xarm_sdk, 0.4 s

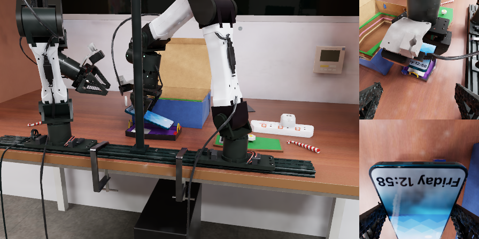R 188 55 74, 0 16 -99, 100 -3 -1, 76. L 149 170 156, 27 -80 -54, -95 -31 -1, 87. Camera -749 -257 367, 93 19 -31, 20 -98 1
right.set_servo_cartesian([188.2, 55.0, 73.7, -179.6, -9.3, 88.5])
right.set_gripper_position(730)
left.set_servo_cartesian([148.7, 170.4, 156.3, -179.2, -57.6, -72.5])
left.set_gripper_position(842)

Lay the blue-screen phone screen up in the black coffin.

right.set_servo_cartesian([189.1, 54.1, 67.3, -179.9, -9.0, 88.5])
right.set_gripper_position(332)
left.set_servo_cartesian([148.9, 170.4, 156.5, -179.2, -57.6, -72.4])
left.set_gripper_position(850)
